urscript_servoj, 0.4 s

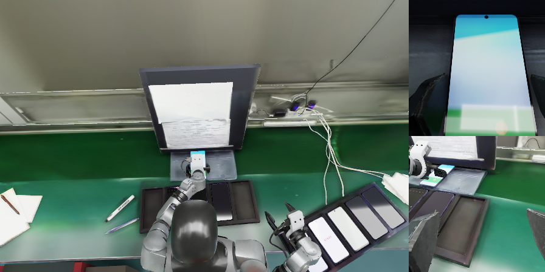R joints 16 -15 -70 -39 24 47 80, 168 -276 171, 88 39 -26, 39 -92 -7, 80. L joints -58 7 -33 35 -56 31 48, 429 20 26, 78 2 -62, 3 -100 0, 75. Camera -113 -19 1086, 56 1 -83, -1 -100 -2
servoj([0.2858, -0.2546, -1.2242, -0.6856, 0.4187, 0.8254, 1.3888]) # right
rq_move(0) # right
servoj([-1.0101, 0.1274, -0.5793, 0.6173, -0.9692, 0.5488, 0.8422]) # left
rq_move(14) # left

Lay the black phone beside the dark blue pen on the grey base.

servoj([-1.0197, 0.1230, -0.5764, 0.6301, -0.9709, 0.5641, 0.8469]) # left
rq_move(0) # left
